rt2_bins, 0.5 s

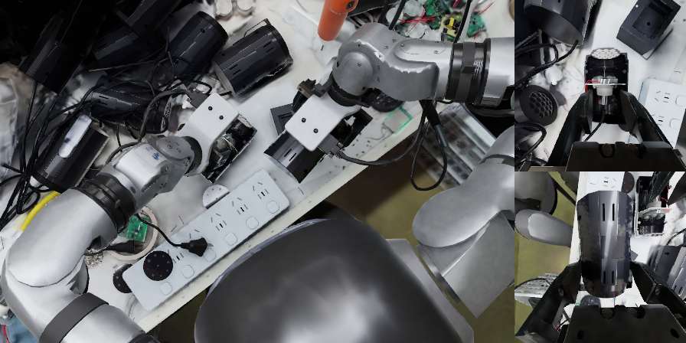R 198 -150 107, -9 32 -94, 96 27 0, 68. L 271 -15 53, 13 -45 -88, -96 -29 1, 38. Camera 101 14 761, 14 -9 -99, -53 -85 0

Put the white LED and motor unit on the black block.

0 128 128 128 128 128 128 168 129 128 122 128 128 128 130
